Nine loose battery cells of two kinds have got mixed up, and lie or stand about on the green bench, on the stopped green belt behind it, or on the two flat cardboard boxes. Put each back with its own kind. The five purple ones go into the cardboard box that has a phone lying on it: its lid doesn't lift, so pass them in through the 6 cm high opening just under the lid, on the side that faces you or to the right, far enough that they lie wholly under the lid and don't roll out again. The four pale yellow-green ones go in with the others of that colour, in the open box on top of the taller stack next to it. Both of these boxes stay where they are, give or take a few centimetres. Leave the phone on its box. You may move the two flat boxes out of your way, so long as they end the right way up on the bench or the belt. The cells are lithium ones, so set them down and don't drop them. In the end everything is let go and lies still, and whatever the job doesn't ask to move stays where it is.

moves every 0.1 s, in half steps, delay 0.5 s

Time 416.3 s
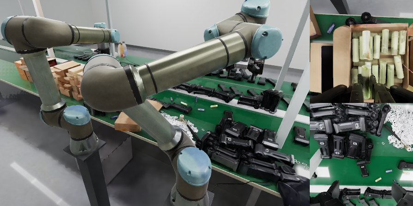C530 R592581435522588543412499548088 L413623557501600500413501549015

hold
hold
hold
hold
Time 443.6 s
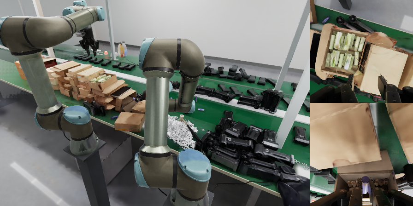C530 R463657524432553551440499420013 L389590564503600508404501527044

hold
hold
R489520510
R478538517
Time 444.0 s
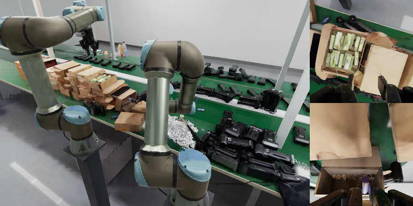C530 R460657524427550546446500416013 L389590564503600508404501527044

R463542526500498500490
R456534529
R443520535
R436516538
R441510534
R451510531
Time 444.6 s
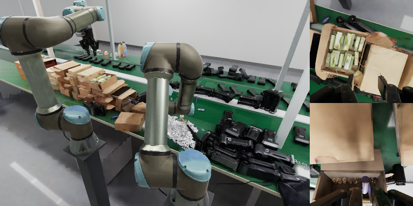C530 R457662526427550546446500416013 L389590564503600508404501527044

R464508520
R474506515
R487504506500500500514
R492502505500500500510
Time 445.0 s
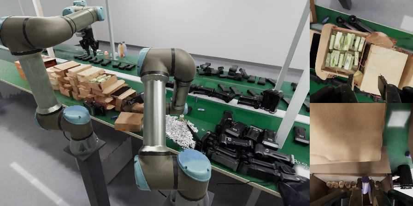C530 R446665533427550546447500415013 L389590564503600508404501527044

R496500500500500500510
R497500501
hold
hold
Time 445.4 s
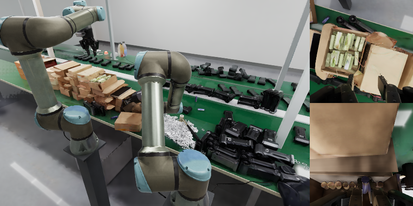C530 R442666536427550546447500415013 L389590564503600508404501527044

hold
R516494489
R535488477
R560472464
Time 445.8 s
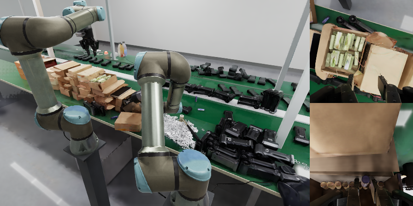C530 R442666536427550546447500415023 L389590564503600508404501527044

R569460460
R570462475498504499500
R563474494498508499500
R578492527495520497505
R598502544493530496505
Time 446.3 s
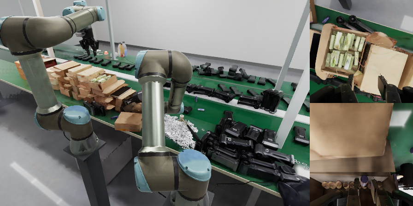C530 R446664533426550546447500415023 L389590564503600508404501527044

R623510567490542494510
R635512574490546494506
R644516582490550494510
R643520581488548493506
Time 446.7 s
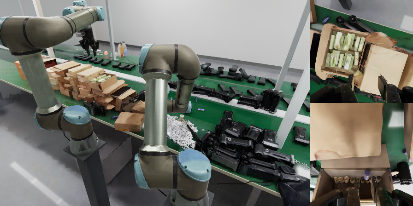C530 R461660532431552550441499420025 L389590564503600508404501527044

R643522581488548493510
R643522581488548493506
R644528579488550493506
R642532578488550493500
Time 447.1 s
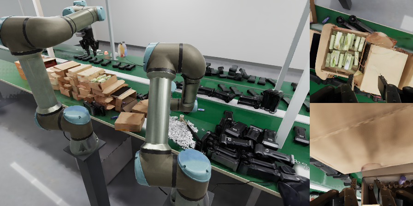C530 R482662543447557562422497437033 L389590564503600508404501527044

R634536573490546494500
R623538567490544494500
R593530551490532496500
R567522537492524497500
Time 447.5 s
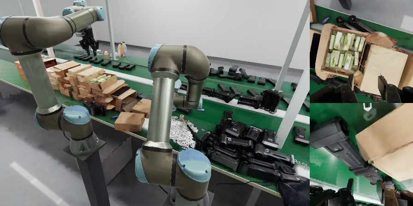C530 R511666560474565571405498467044 L389590564503600508404501527044

R533510516498510499500
R515506507
hold
hold
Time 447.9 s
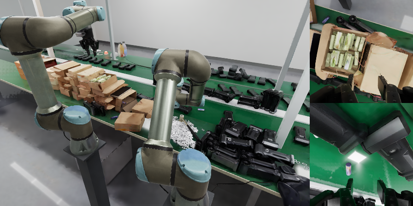C530 R530672570493570571400500491044 L389590564503600508404501527044

hold
hold
R501514510
R498528522
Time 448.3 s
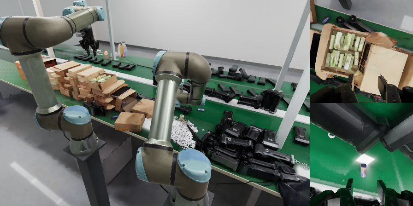C530 R534673572496570571400500495044 L389590564503600508404501527044

R497544536500498500500
R495550542
R497546536
R495538527
R497526517
R496520514
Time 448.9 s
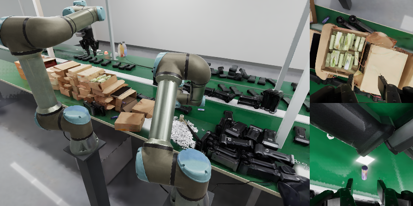C530 R534679577496571571400500495044 L389590564503600508404501527044

R497512508500498500492
R497508505500498500492
R498502503500500500460
R502500501500500500463
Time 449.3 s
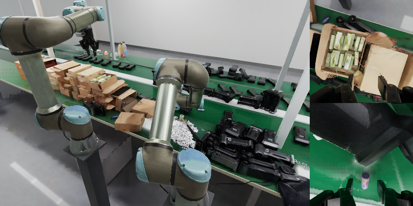C530 R534685581496571571400500494044 L389590564503600508404501527044

R500498500500500500464
R498500499500500500479
R500500500500500500488
R500500500500500500488
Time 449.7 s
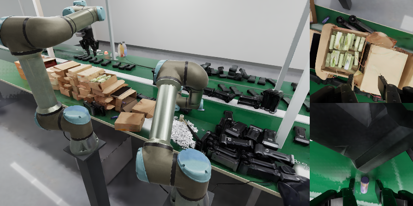C530 R533687582495571571400500493036 L389590564503600508404501527044

R498500499500500500488
hold
hold
hold
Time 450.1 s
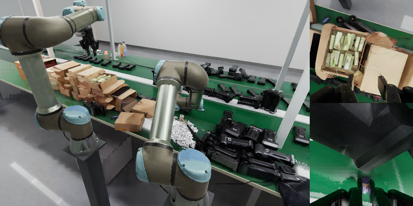C530 R533686582496571571400500494013 L389590564503600508404501527044

R498480499
R498458499
R488438493502496501490
R480432487502492501490
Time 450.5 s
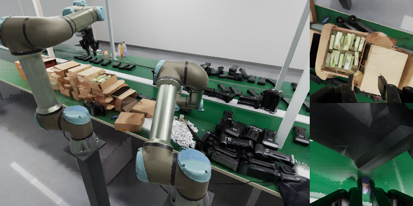C530 R533686582496570571400500494013 L389590564503600508404501527044

R444438461505478503490
R421444442509468505490
R392454419512456507490
R385454415513454506490
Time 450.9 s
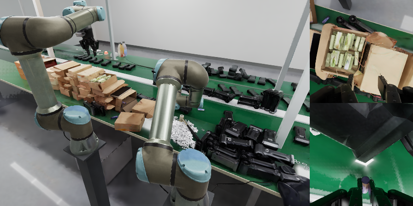C530 R532680581495571571400500493013 L389590564503600508404501527044

R380458409513452506490
R378462408513452506490
R378466408512452507490
R378468408512452507490
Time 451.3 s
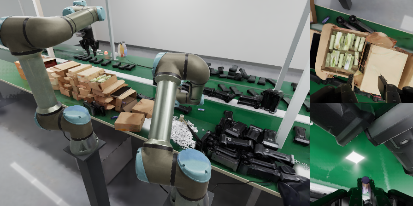C530 R520671572480567571403497476013 L389590564503600508404501527044

R378468408514452508490
R377470405514452508490
R386472411513456506490
R395474419511460505490
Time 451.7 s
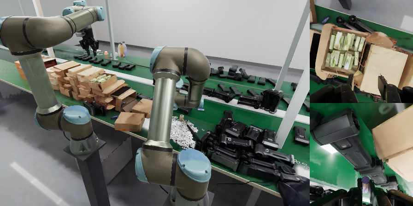C530 R495664553454560565417496444013 L389590564503600508404501527044

R424478441508470503490
R444484458505478503490
R475490480503490502490
R488496493
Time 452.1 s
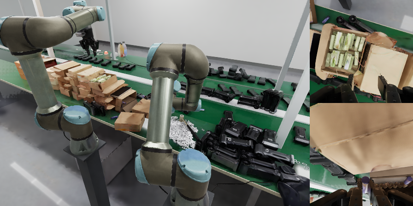C530 R474659537434553553437498422013 L389590564503600508404501527044

hold
hold
hold
R490516508
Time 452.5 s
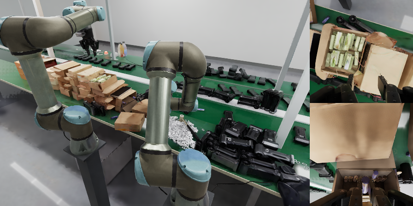C530 R465657529426550546447500415013 L389590564503600508404501527044

R480532513
R466542521
R459536524500498500490
R448524531
R440516536
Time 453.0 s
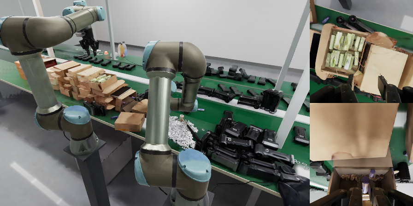C530 R464657530426550546447500415013 L389590564503600508404501527044

R440510536
R447510533
R458508523
R463508517500496500490
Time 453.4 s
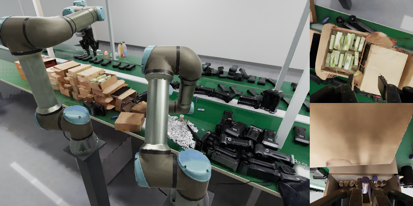C530 R456664535426550545448500415013 L389590564503600508404501527044

R472506497501486503490
R477502481502476504490
R484500473502474504490
R488500478501476503490
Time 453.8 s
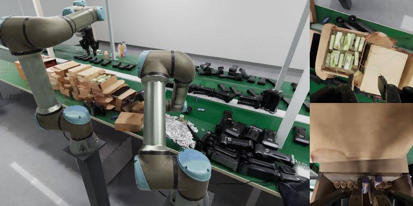C530 R447665540426550545448500415013 L389590564503600508404501527044

R492496486501482503490
R495496490501486503490
R498496496502494501514
R498496499502498501510
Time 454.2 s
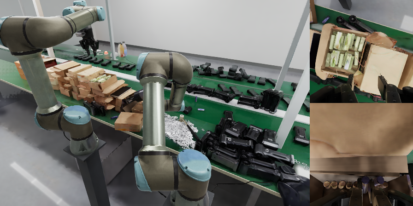C530 R443666538420548536458500409013 L389590564503600508404501527044

R500496500500500500510
hold
hold
hold
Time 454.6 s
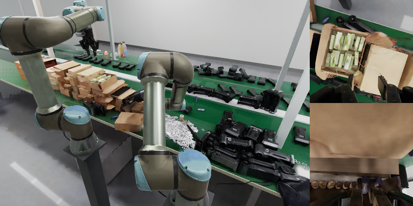C530 R441666535417547529467499406013 L389590564503600508404501527044

hold
hold
hold
hold
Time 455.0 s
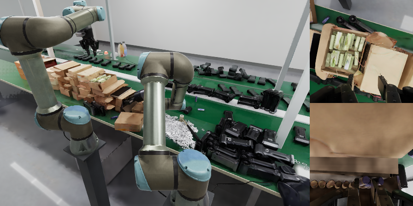C530 R441666535417547529467499406023 L389590564503600508404501527044

R519494493
R539488486
R567472475
R580460474
R590464480501500498500
R592476491
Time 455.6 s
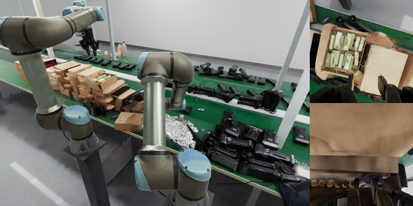C530 R442666535417547529467499406023 L389590564503600508404501527044

R615496500499498494500
R637506507498496492500
R655514511499496490506
R659514513499496490506
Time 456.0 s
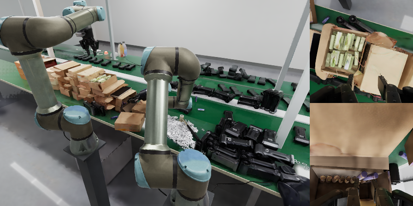C530 R455660531417547529467499406023 L389590564503600508404501527044

R661516513498496492508
R660516514498494492500
R660516514498496492500
R660518514497496489500
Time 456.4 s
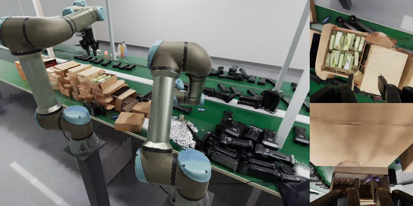C530 R478660532418551527469500405023 L389590564503600508404501527044

R659520513497496489505
R659520513496494491505
R660520512498496492506
R661520513498496492500
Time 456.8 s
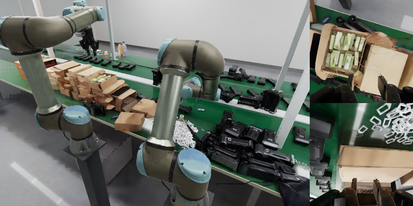C530 R511663534421556523472500404031 L389590564503600508404501527044

R661522513498496492500
R660522514496494491500
R660522512496496491505
R660520512496496491505
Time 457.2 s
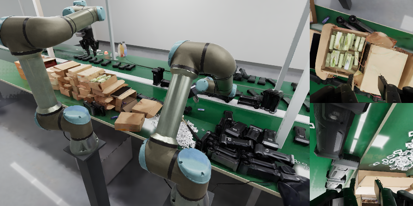C530 R536666536423561520475500403036 L389590564503600508404501527044

R655520511498496492507
R650520513498496492500
R614518509499496494500
R586514506499498494500
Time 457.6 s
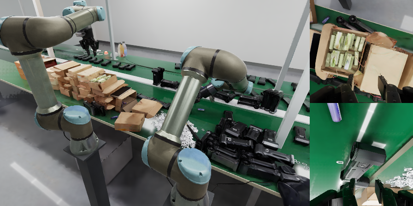C530 R565669539427566517478500403037 L389590564503600508404501527044

R538508503
R519504500
hold
hold
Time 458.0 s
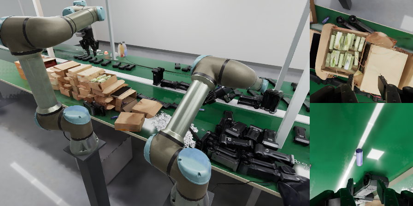C530 R592672541430570514480500402044 L389590564503600508404501527044

hold
hold
hold
hold
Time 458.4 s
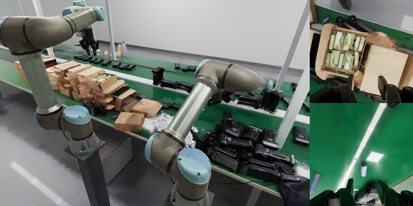C530 R597673541431571514480500402044 L389590564503600508404501527044

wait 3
R486524503
R471546505
R460560508499498502500
R460556508
R468544506
R476534504
R485520502
R487514502
R490506501500500500493
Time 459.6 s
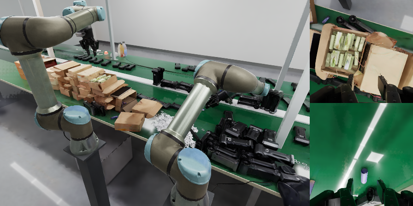C530 R592682542430570513481500402044 L389590564503600508404501527044

R493506500500500500493
R497502501500500500460
R497498501500500500463
R497498501500500500464
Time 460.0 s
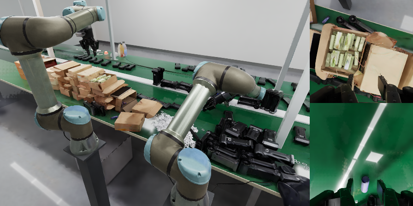C530 R589686543430570513481500402044 L389590564503600508404501527044

R497498501500500500478
R497498501500500500488
R497498501500500500488
R497476501500500500488
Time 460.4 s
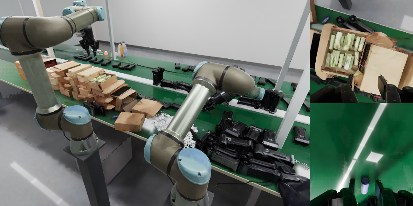C530 R588687543430570513481500402018 L389590564503600508404501527044

R497454501
R480436497
R464434497502502501490
R415444492502506504490
R380454489503510507490
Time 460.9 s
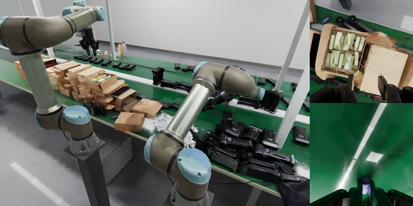C530 R588686543430570513481500402013 L389590564503600508404501527044

R348462484504512509490
R345462484504514509490
R343468483504514509490
R341470484502514508490
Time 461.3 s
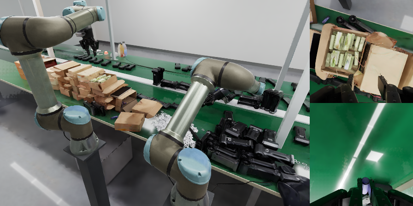C530 R582675542430570515480500402013 L389590564503600508404501527044

R340474481504512509490
R339474483504512509490
R341476484504512509490
R341478484504514509490
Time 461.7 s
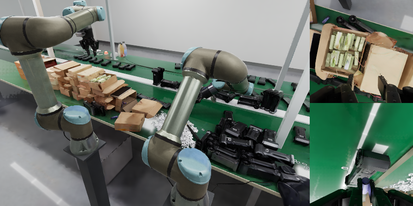C530 R551668539427565523470501405013 L389590564503600508404501527044

R340478481504514509490
R340478481504514509490
R339478483504512509490
R339478483504512509490
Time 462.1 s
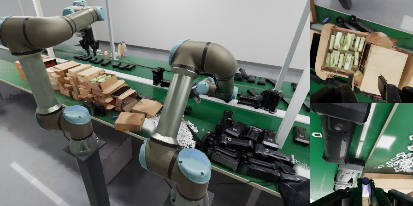C530 R522664536426560530463501407013 L389590564503600508404501527044

R344480482502512508490
R352484481502512508490
R386488486501510506490
R416492491501508506490
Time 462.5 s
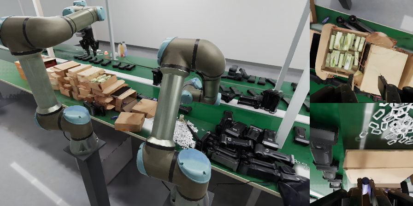C530 R496661533426555538456501410013 L389590564503600508404501527044

R461496495
R482502496
R500502500
hold
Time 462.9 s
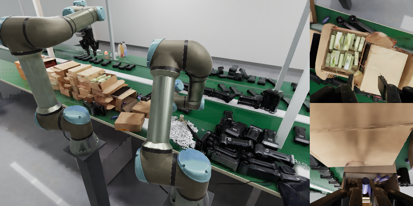C530 R470657530426551544449501414013 L389590564503600508404501527044

hold
R491518506
R480534513
R469540521500498500490
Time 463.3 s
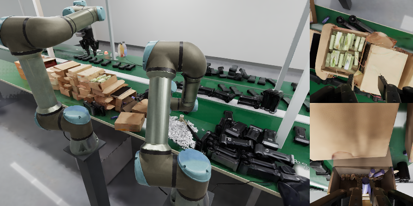C530 R465656529426550545448500415013 L389590564503600508404501527044

R464536525
R452524532
R441518534
R440510536
R445510532
R455508527
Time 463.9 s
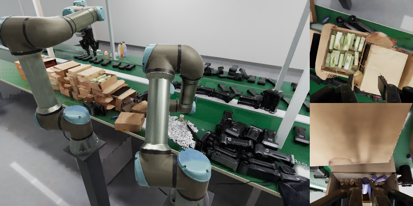C530 R460662533426550545448500414013 L389590564503600508404501527044

R461508521
R475506506
R483502494
R492500490500500500514
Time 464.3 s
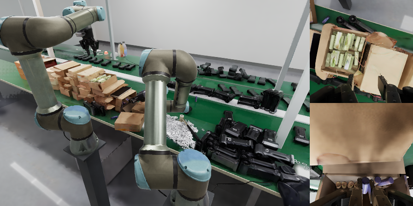C530 R450665539426550545448500414013 L389590564503600508404501527044

R494498494500500500510
R498498499500500500510
hold
hold
